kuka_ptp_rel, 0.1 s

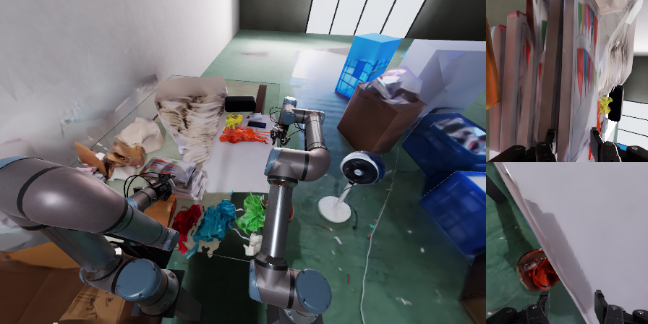R joints 81 -32 35 -85 -84 33, 828 -245 103, -12 11 -99, 66 75 1, 53. L joints 77 -82 160 -228 -89 84, 440 322 171, 85 -18 -49, 50 1 86, 41. Camera -129 -55 923, 69 3 -72, 5 -100 1

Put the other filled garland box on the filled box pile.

L: PTP_REL {A1 -0.02, A2 -2.24, A3 -0.17, A4 2.41, A5 0.03, A6 -0.02}
L: GRIP(46.1)
